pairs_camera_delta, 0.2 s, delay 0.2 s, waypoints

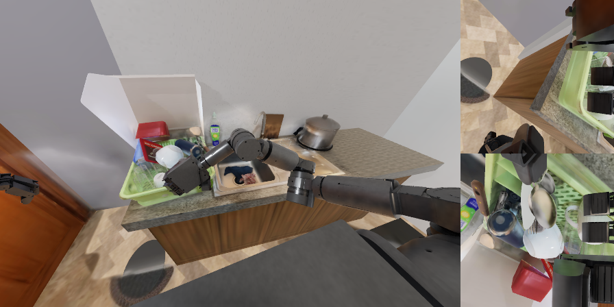R -177 89 550, -16 -7 99, 98 -13 15, 53, tips -59 -60 141, -72 -122 139, -48 -139 137, -6 -90 64. L -639 164 364, 24 72 65, 25 -70 67, 67, tips -58 74 135, -70 147 128, -49 175 130, -11 105 32. Base. Head -18 36. Camera 600, 0 -81 -58

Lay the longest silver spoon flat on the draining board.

R: position x=-11 y=-12 z=+27 rotation rx=+0.0 ry=+0.1 rz=-0.1 grip=+1 thumb thumb_x=+0 thumb_y=-1 thumb_z=-1 index index_x=+0 index_y=+1 index_z=+0 middle middle_x=+0 middle_y=+1 middle_z=+0 | L: position x=+0 y=-1 z=+0 rotation rx=+0.1 ry=+0.1 rz=+0.0 grip=+1 thumb thumb_x=+0 thumb_y=+1 thumb_z=+0 index index_x=+1 index_y=-1 index_z=+0 middle middle_x=+1 middle_y=-2 middle_z=+0 ring ring_x=+0 ring_y=+0 ring_z=+0 | base forward=+0 left=+0 turn_left=-0.1 | head pan=+0.1 tilt=+0.0
